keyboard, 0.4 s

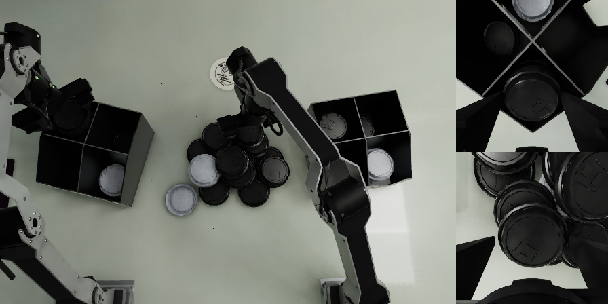R 56 784 247, -7 99 -10, -94 -10 -34, 87. L -354 707 252, 0 100 0, -86 0 -51, 80. Camera 856, 1 97 23, 100 -1 0

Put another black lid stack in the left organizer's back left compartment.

R> f8 s1 L> f9 s1 x11
